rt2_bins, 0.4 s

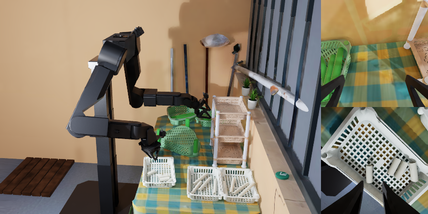R 317 -255 104, 19 19 -96, 74 -67 2, 30. L 601 263 155, 84 8 -54, 1 -99 -14, 99. Base. Camera 528 -1745 921, -11 93 -34, 99 12 0

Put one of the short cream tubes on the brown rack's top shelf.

0 123 128 127 128 131 132 180 128 128 128 128 128 128 2 128 128 128
